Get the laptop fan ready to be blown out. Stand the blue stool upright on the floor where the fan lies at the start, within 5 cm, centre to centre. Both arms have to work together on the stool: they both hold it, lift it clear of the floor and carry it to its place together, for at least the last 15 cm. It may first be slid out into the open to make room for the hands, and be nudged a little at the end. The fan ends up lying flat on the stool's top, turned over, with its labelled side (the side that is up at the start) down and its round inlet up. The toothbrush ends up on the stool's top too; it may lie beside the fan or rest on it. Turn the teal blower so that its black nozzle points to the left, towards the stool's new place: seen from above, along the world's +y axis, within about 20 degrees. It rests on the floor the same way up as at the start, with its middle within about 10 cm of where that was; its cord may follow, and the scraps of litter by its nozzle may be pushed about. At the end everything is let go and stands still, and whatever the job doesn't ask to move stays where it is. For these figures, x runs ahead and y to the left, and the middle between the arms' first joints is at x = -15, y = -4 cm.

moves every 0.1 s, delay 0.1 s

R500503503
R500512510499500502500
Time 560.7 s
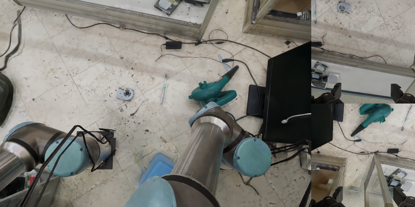C580 R587584326501588547400500502088 L415580328501587550400500502088

R500526522497501504500
R497546535495501507500
R490567549492502509500
R479589560490502510500
R464612567487503511500
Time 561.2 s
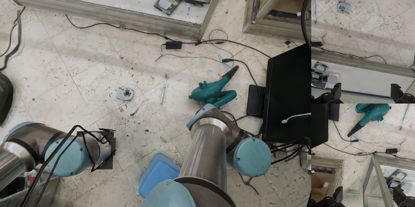C580 R586595336497590543400495503088 L415580328501587550400500502088

R467593553489502508500
R451608551488503508500
R433624545486503507500
R442602534489503505500
R423621527487503505500
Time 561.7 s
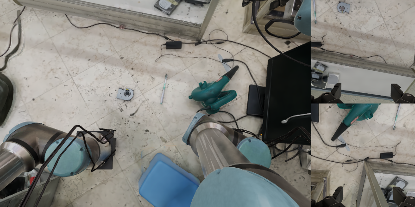C580 R572628352489594531401487507088 L415580328501587550400500502088

R440590515490502503500
R422611506488503502500
R440584501491502501500
R421607488489503500500
R439582487491502500500
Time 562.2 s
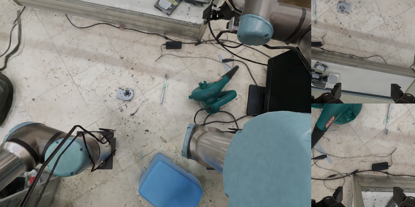C580 R552658356488597521402485511088 L415580328501587550400500502088

R422602472489503499500
R440578475492502499500
R427596459490503498500
R421606441490503496500
R436587448492503496500
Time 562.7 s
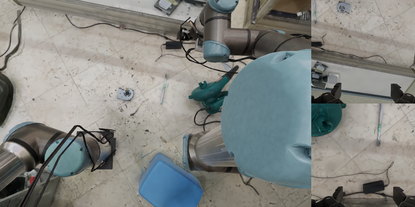C580 R534682349489599512402487515088 L415580328501587550400500502088

R434592433491503495500
R440588424492503494500
R454568437494502495500
R459566432494502495500
R466558433495502495500
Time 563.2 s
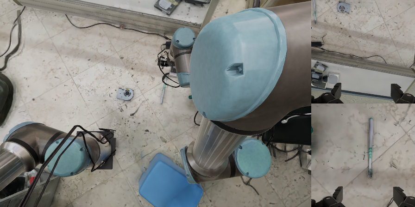C580 R514711327495600504402494519088 L415580328501587550400500502088

R472551437496502495500
R479540448497502495500
R487527464498501497500
R493516478
R497509488
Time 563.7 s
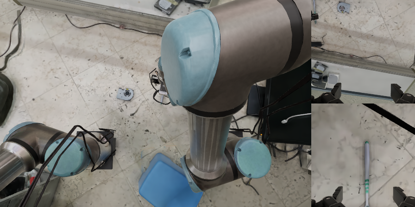C580 R507723312499600500402499521088 L415580328501587550400500502088

R499504494
R499502497
hold
hold
hold
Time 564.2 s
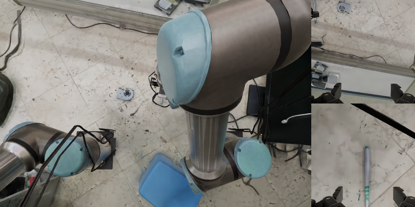C580 R507724310500600500402500521088 L415580328501587550400500502088

hold
hold
R501502502500500500460
R501505503500500500460
R501508504500500500460
R500511504
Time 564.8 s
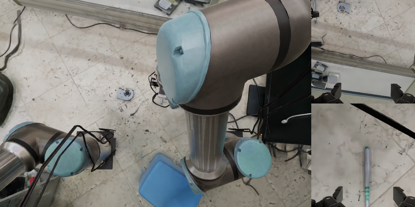C580 R507725310500600500402500521079 L415580328501587550400500502088

R500511504500500500466
R500511504500500500481
R500511503
R500510503
R500509503
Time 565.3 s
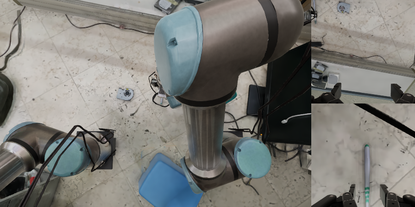C580 R507728311500600500402500521045 L415580328501587550400500502088

R500508502
R501507502
R501507502
R501506501
R500506501
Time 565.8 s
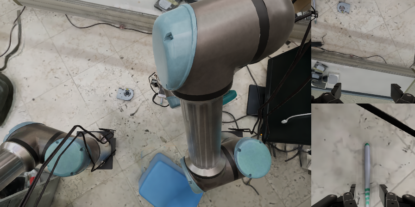C580 R507731312500600500402500521045 L415580328501587550400500502088

R500505501
R500505501
R500504501
R500504501
R500504501
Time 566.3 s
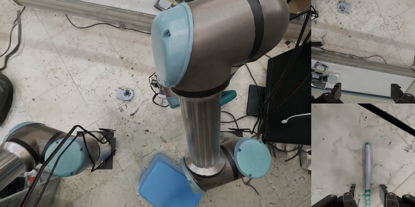C580 R507732312500600500402500521045 L415580328501587550400500502088

R500504501
R500504501
R500504501
R500504501
R500504501
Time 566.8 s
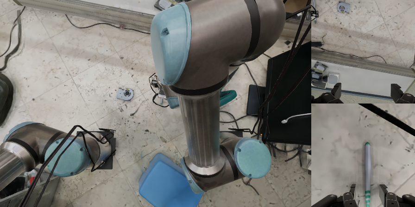C580 R507733312500600500402500521045 L415580328501587550400500502088

R500503501
R500502501
hold
hold
hold
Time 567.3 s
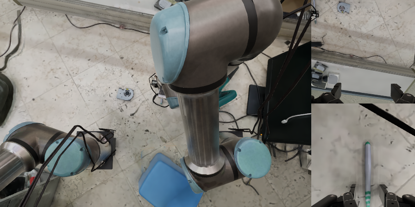C580 R507734312500600500402500521045 L415580328501587550400500502088

hold
R500500501500500500460
R500499500500500500460
R500499500500500500460
hold
R500499500500500500464
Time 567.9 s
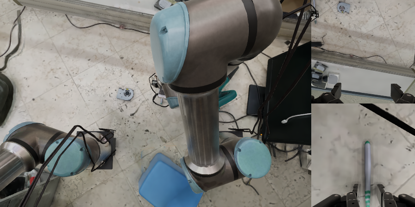C580 R507734312500600500402500521029 L415580328501587550400500502088

R500499500500500500479
R500496500500500500490
R500493500500500500490
R500488500500500500490
R500484500
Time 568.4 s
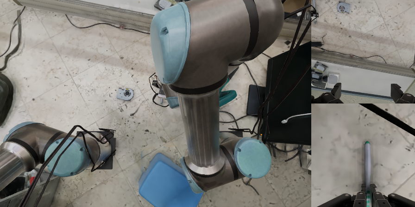C580 R507733312500600500402500521010 L415580328501587550400500502087

R500482500
R500480500
R500481499
R500483499
R500488499
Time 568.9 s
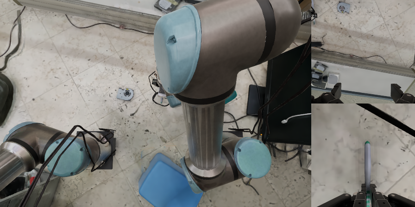C580 R507727312500600500402500521010 L415580328501587550400500502087

R500492500
R500496500
R500498500
hold
hold
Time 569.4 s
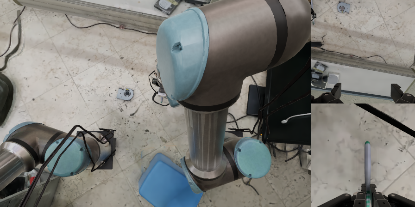C580 R507725312500600500402500521010 L415580328501587550400500502087

hold
R499500499500499500490
R497499497500496500490
R493497494500492500490
R487495490500487500490
R482493485500482500490
R476491480500477500490
R471489475500472500490
